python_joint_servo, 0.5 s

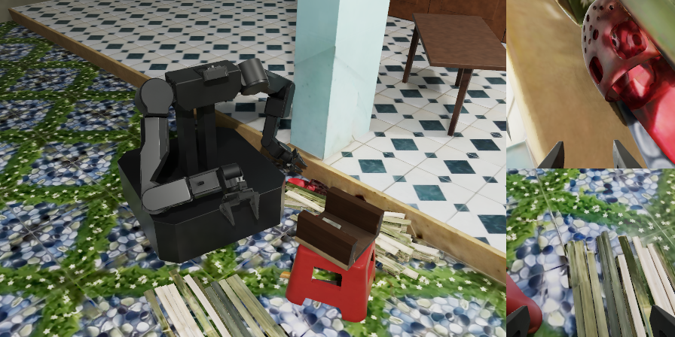R joints -34 16 64 -105 10 -71 84, 569 -84 403, 82 -11 -57, -13 -99 0, 82. L joints -44 -46 -39 81 6 62 -26, 91 510 124, 43 66 -62, -24 -57 -78, 33. Torso joints 328. Base. Camera 1602 -651 1412, -71 41 -56, 50 87 0
right.servo_j([-0.592, 0.271, 1.124, -1.835, 0.174, -1.233, 1.473])
right.gripper.move(0.082)
left.servo_j([-0.776, -0.800, -0.689, 1.410, 0.096, 1.076, -0.449])
left.gripper.move(0.033)
torso.move(0.328)
base.move(0.000, 0.000, 0.000)

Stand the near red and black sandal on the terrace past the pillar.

right.gripper.move(0.083)
left.servo_j([-0.694, -0.766, -0.682, 1.313, 0.156, 0.994, -0.369])
left.gripper.move(0.034)
